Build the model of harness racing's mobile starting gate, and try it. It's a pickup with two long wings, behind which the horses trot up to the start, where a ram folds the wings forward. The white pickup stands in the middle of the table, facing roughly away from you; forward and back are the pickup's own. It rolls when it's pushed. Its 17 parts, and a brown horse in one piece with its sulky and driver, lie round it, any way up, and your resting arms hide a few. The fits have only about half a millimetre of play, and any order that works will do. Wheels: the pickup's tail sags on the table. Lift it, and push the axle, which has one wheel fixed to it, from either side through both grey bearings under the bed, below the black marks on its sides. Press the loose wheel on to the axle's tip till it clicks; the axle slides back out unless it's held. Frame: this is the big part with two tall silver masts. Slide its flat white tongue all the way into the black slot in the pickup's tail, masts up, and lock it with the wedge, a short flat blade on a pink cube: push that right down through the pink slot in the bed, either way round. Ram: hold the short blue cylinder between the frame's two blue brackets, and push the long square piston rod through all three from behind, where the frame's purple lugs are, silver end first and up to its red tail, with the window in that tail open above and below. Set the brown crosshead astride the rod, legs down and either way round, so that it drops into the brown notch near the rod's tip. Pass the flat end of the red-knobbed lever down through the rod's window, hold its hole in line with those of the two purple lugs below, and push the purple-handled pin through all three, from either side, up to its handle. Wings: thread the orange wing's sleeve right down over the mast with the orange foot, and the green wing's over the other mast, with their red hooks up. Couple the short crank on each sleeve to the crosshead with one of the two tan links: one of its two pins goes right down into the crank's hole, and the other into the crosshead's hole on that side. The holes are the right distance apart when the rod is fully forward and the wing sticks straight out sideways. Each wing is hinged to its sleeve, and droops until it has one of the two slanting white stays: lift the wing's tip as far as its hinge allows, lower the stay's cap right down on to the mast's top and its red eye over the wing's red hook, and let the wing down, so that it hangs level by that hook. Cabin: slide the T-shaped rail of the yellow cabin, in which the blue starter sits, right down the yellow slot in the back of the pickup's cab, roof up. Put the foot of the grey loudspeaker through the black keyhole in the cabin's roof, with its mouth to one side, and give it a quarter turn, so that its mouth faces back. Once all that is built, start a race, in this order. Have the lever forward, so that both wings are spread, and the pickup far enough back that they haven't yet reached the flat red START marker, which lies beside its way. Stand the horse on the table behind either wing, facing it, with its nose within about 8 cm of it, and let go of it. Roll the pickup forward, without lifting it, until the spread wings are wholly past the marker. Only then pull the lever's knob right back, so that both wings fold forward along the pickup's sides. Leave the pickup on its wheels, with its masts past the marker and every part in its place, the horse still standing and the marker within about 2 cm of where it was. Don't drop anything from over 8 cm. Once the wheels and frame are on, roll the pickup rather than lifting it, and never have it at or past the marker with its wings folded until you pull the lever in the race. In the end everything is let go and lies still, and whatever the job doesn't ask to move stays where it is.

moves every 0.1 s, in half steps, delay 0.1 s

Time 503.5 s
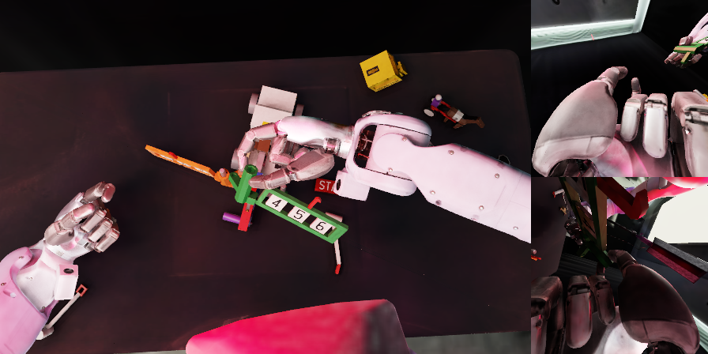C578 R495668287418521446548473417018e610636252 L433676279563423511559556559018e394649194

R524512503528496488490
R522514503526494489490 Le503508490
R520516503524496489490 Le503510490
R520518503524496489490
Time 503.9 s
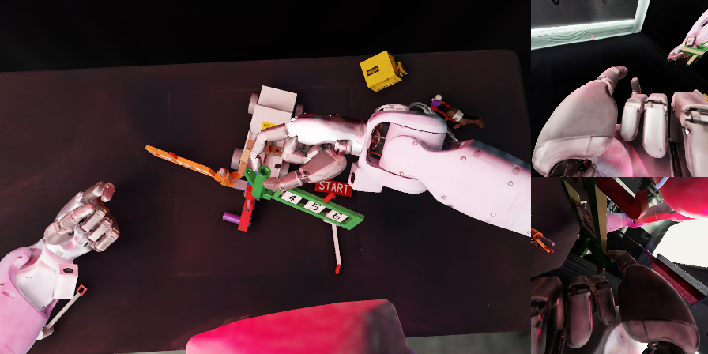C578 R501671288423539449549485414018e613633251 L433676279563423511559556559018e395649194

R520516503523496491490
R512510502513498496490
R510508501511498495490
R512512502515498494490
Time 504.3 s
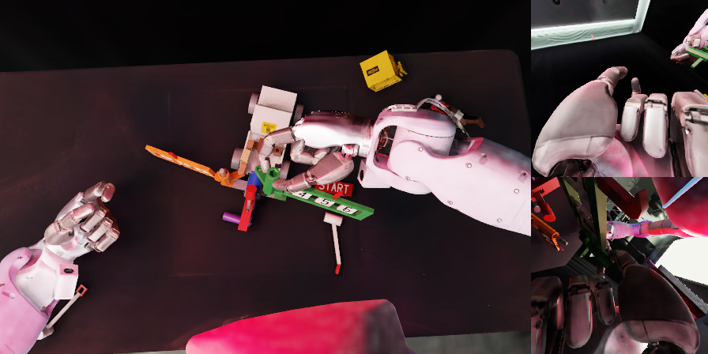C578 R504674288427550453551494414018e615632249 L433676279563423511559556559018e395650193

R512512502515498494490
R510512499511498495490
R510510501511498495490
R510510501511498495490
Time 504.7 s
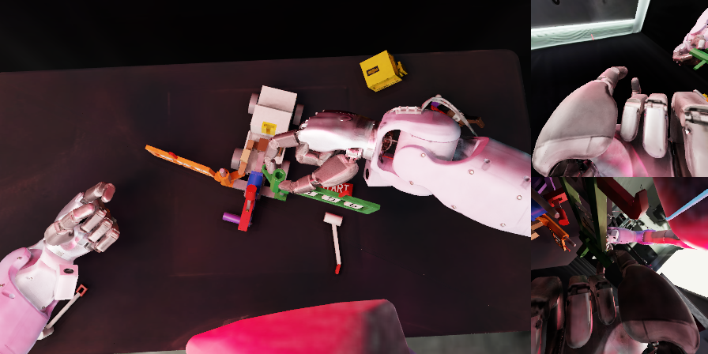C578 R506677288430557457552500415017e616631249 L433676279563423511559556558018e395650193

R506510501508498497490
R504510501506500499490
R504510501504500499490
R504510501504500499490
